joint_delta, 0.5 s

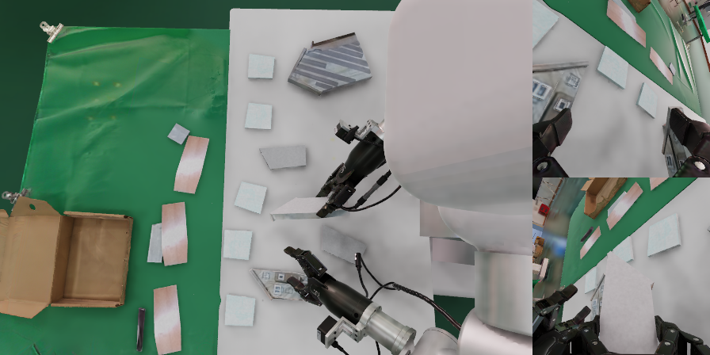R joints -19 29 -112 106 103 -16 45, 145 6 105, 49 66 -57, -4 -64 -77, 71. L joints 24 -27 94 -101 -150 17 -1, 223 158 92, 73 -38 -57, 16 -71 69, 104. Camera 279 105 990, 2 -18 -98, -100 -9 0

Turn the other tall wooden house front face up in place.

R582475549408713285577485 L462434526645376780321502
